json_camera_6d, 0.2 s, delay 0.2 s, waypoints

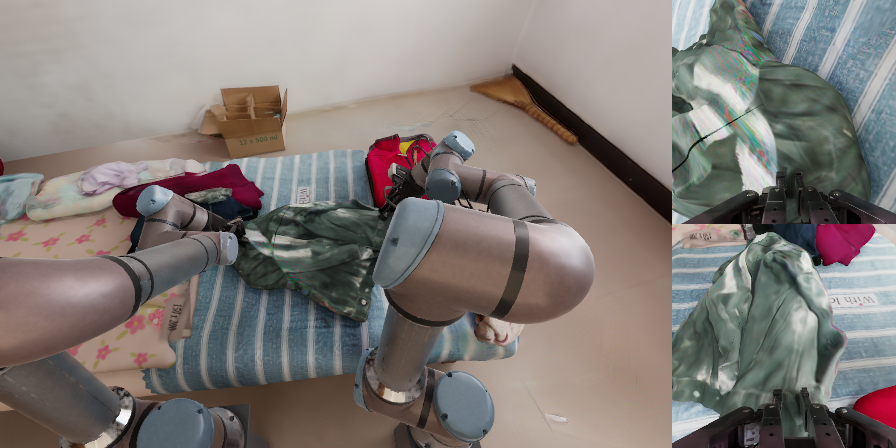R 145 -32 1000, -49 51 71, 9 -78 62, 20. L -285 55 1009, 46 35 81, -75 65 14, 11. Camera 901, -2 -63 -78
{"right": {"position": [0.145, -0.032, 1.000], "rotation": [-0.870, -0.367, -0.330, 0.092, -0.777, 0.623], "gripper": 0.020}, "left": {"position": [-0.285, 0.055, 1.009], "rotation": [0.478, 0.673, -0.564, -0.748, 0.648, 0.140], "gripper": 0.011}}

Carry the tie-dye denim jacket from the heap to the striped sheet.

{"right": {"position": [0.155, -0.051, 0.977], "rotation": [-0.870, -0.367, -0.328, 0.093, -0.778, 0.622], "gripper": 0.045}, "left": {"position": [-0.285, 0.044, 0.979], "rotation": [0.479, 0.673, -0.564, -0.748, 0.649, 0.138], "gripper": 0.045}}
